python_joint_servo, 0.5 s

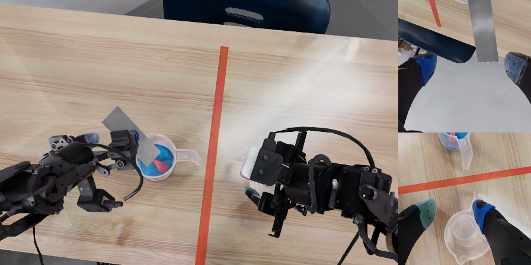R joints 41 58 -65 107 46 29 -25, 262 -60 184, 19 62 -76, 98 -18 10, 40. L joints -45 -72 73 114 75 -33 -8, 300 179 184, 63 -22 -74, -8 93 -35, 75. Camera 141 9 763, 30 4 -95, 13 -99 0
right.servo_j([0.713, 1.016, -1.126, 1.870, 0.800, 0.511, -0.433])
right.gripper.move(0.040)
left.servo_j([-0.780, -1.251, 1.270, 1.998, 1.314, -0.567, -0.143])
left.gripper.move(0.075)

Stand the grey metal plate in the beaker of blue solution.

left.servo_j([-0.819, -1.535, 1.206, 2.166, 1.215, -0.485, -0.218])
